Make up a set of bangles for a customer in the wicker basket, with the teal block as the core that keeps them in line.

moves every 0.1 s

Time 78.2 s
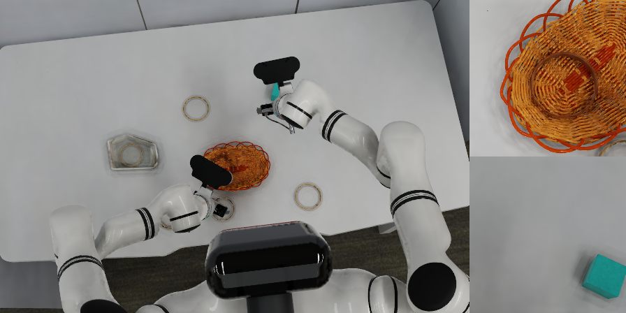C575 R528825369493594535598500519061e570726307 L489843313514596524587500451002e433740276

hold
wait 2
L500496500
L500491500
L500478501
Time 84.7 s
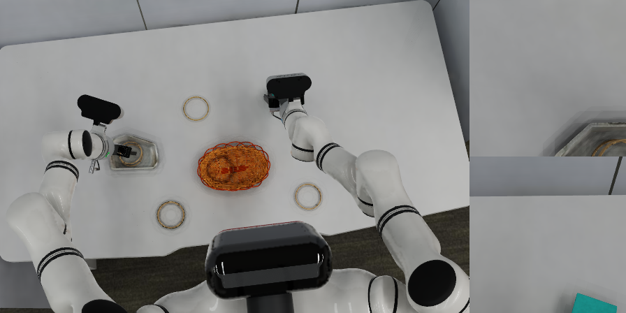C575 R533836383494577563600500510061e563738298 L430837347508596526596500471002e423729281

R498500500 L501503501
R497500500 L501502501
R498500500 L501502501
R498501500 L501503501
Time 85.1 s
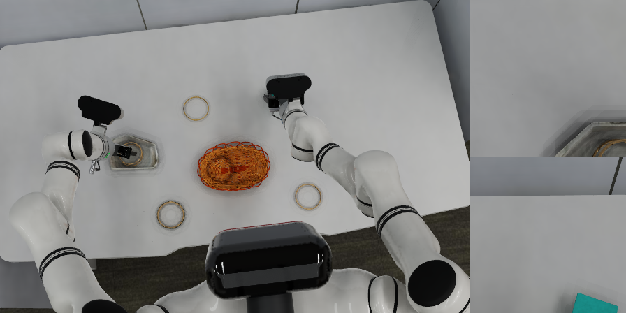C575 R533836383494577563600500510061e563738297 L430838347508596526596500470002e424730281

R498501500 L501503501
L502502501
L501502501
R500501500 L501502501
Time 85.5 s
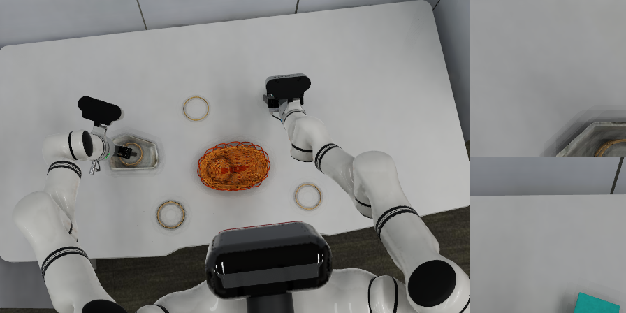C575 R533837383493577563600500510061e562738297 L430839348508596526596500470002e425730281

L501502501
R499502500 L502502501
L501503501
L501502501
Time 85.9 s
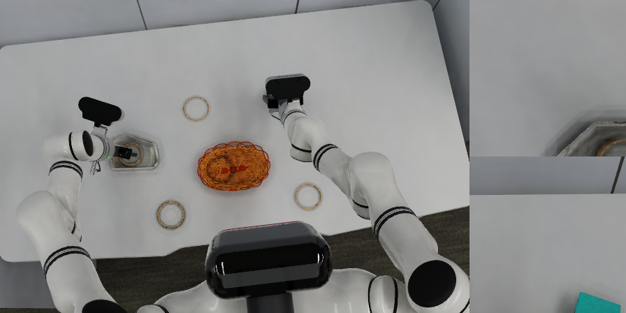C575 R533837383493577563599500510061e561738297 L430840347508596526596500470002e427731282

hold
L502499501
hold
hold
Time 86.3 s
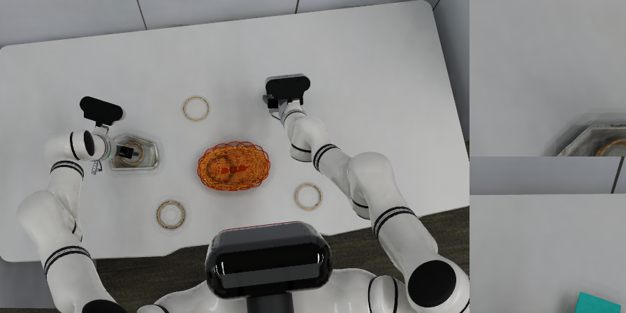C575 R533837383493577563599500510061e561738297 L431840348509596526595499470002e427731282

L498501500
hold
hold
L503499501
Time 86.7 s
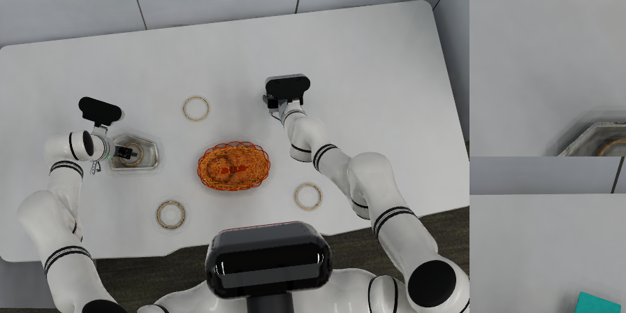C575 R533837383493577563599500510061e560738297 L430840348508596526596500471002e427731282

hold
hold
L498500499
hold
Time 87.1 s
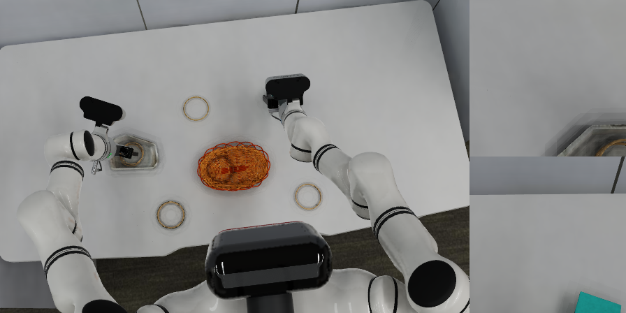C575 R533837383493577563599500510061e560738297 L431840348509596526596499470002e427731282

hold
hold
hold
R500500500500500500495 L500500500500499500514
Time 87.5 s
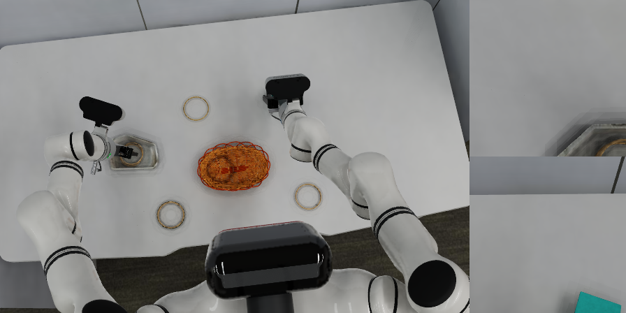C575 R533837383493577563599500510061e560738297 L431840348508596526596500471003e427731282

R500500500500500500495 L500500500500499500510
R500500500500500500490 L500500500500500500507
R500500500500500500490
R500500500500500500490
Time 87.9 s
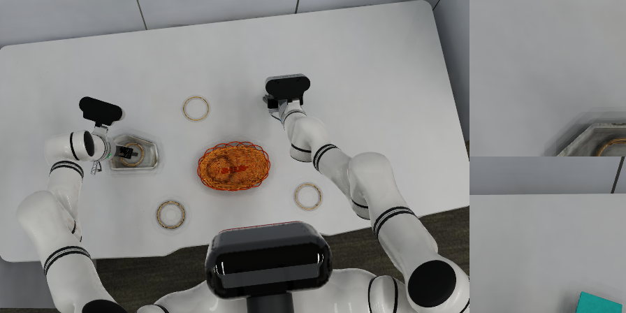C575 R533837383493577563599500510051e560738297 L431840348508596526596500471011e427731282

R500500500500500500490
R500500500500500500490
R500500500500500500490
R500500500500500500495
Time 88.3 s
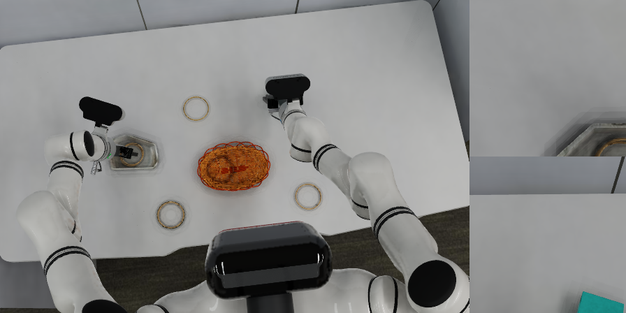C575 R533837383493577563599500510046e561738297 L431840348508596526596500471011e427731282

R500500500500500500495
R500500500500500500495
R500500500500500500505
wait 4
R500496499500499500500 L500497500
R501493499500498500500 L500493500
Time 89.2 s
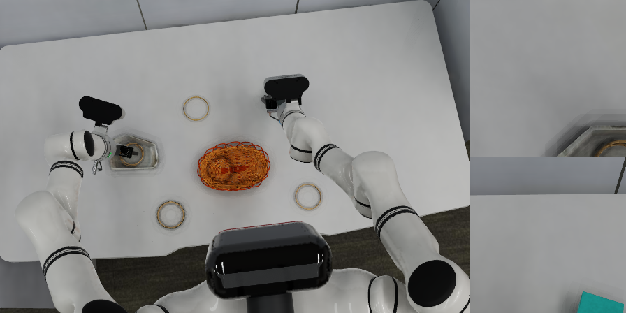C575 R531836382492577563599501512046e564737298 L431839348509596527596499472011e425730281

R505487497501494499500 L505487496500501501507
R507483494501492499500 L511484493500501501507
R508480488500488499500 L519481490500503501505
R509478484500485499500 L523479487
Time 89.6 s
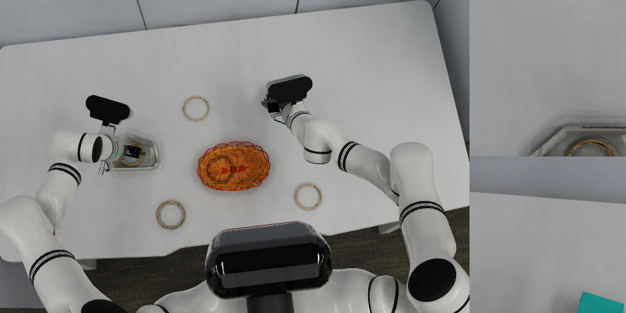C575 R530829378482577561596501527046e580734300 L438832345509596527596499472018e419727279

R510479481500484499500 L526479487
R510480480501483499500 L525480487
R508480479500483500500 L525481487
R507480479500483500500 L526481488
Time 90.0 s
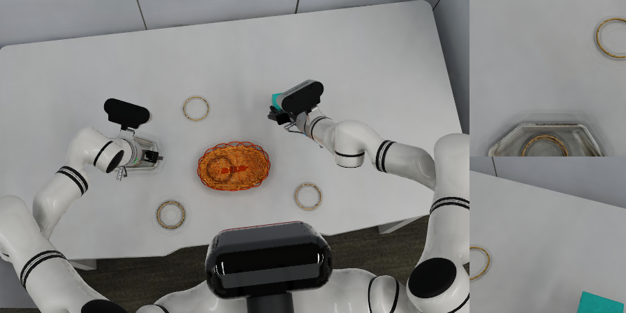C575 R531821368467577554586500551046e596726302 L450824340509596526596499472018e415723278

R507479479500483500500 L526480489500503501500
R506479478500483500500 L527480489500503501500e501500501
R506478480501483500500e522470501 L526480489e503502502
R504478480501482500500e517468502 L529481487
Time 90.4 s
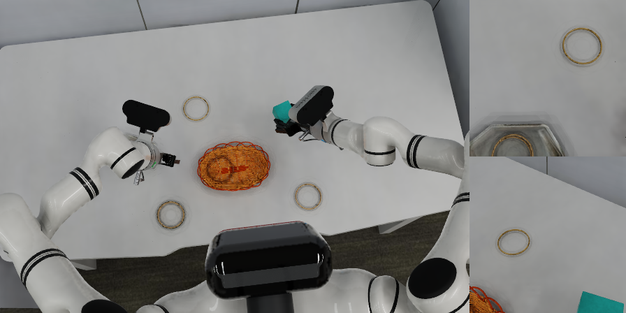C575 R532813359454577544570500572046e605714303 L461816335508596526596500470018e416722280

R505479479500483500500 L529481487
R504478480500483500500 L530480489501503500500
R503477481501483500500 L529481490
R502477481501483500500 L529481489
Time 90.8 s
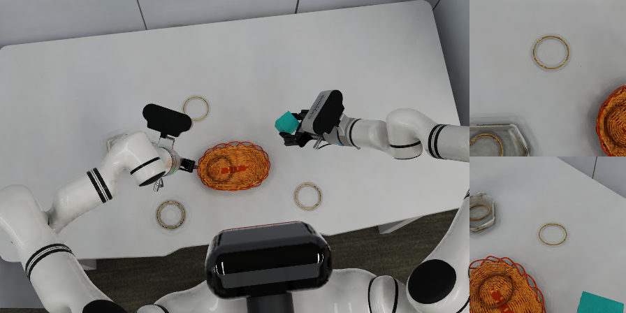C575 R533805349445577532551501586046e608700304 L472808331509596526595500469018e419722283

R502481483500485500500 L525483491
R504486484500485498500 L522485492
R505490488502486497500 L515490494
R504493492501491499500 L512493496
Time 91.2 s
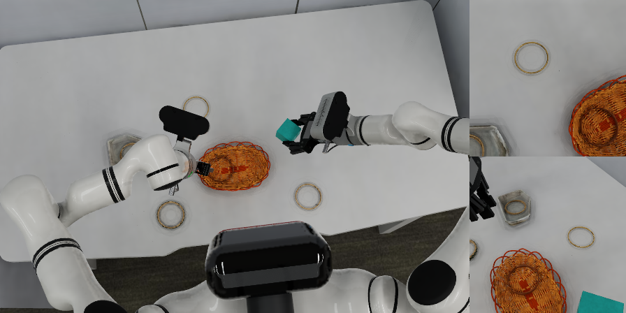C575 R533800343440577522535500594046e610695303 L480803328509596527595500469018e423721286

R502496497500497500500 L505496498
R501499500 L503498499
hold
hold
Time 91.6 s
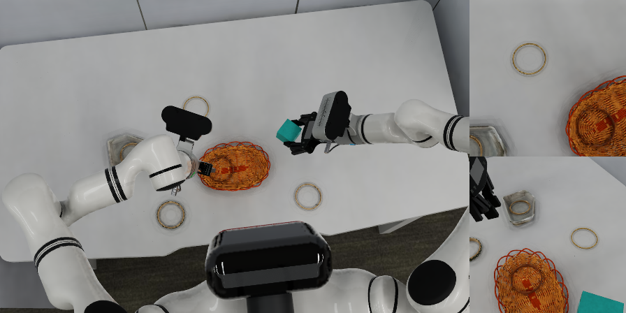C575 R533799343440577521534500594046e610694303 L480802327509596527595500468018e424721287

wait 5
L503505501
L506510501
L507510501
L507510502
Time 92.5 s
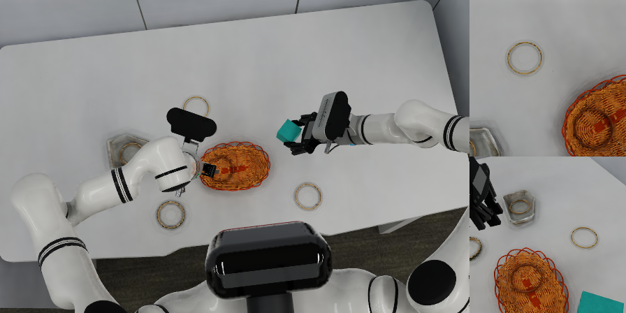C575 R534799343440577521534500594046e610694303 L482805328509596527595500468018e426723287

L507512503
L508512502
L508512501
L508512502
